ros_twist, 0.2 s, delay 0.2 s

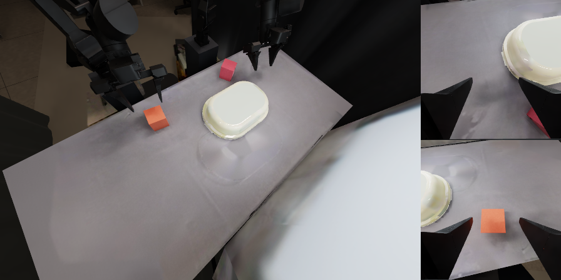R 296 -195 109, 60 -11 -79, -18 -98 -1, 85. L 369 317 82, 58 -13 -81, -20 -98 1, 85. Camera 584 -209 441, -20 29 -94, 62 78 11

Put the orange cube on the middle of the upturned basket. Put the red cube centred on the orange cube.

right_twist: {linear: {x: 0.000, y: 0.000, z: 0.000}, angular: {x: 0.00, y: 0.00, z: 0.00}}
right_gripper: {position: 0.086}
left_twist: {linear: {x: -0.022, y: -0.052, z: -0.005}, angular: {x: -0.11, y: 0.15, z: 0.21}}
left_gripper: {position: 0.086}
